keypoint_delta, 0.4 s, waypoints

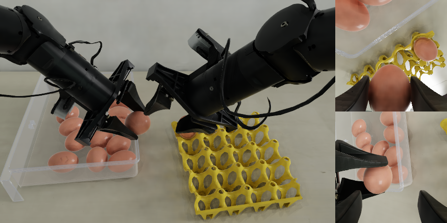R 1 296 328, -61 74 30, 77 63 1, 59. L -56 333 351, 63 77 2, 36 -33 87, 42. Camera 457, 0 66 75, 100 -1 0

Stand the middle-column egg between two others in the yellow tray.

R503497493487481499488493511 L507499485499492514524484517
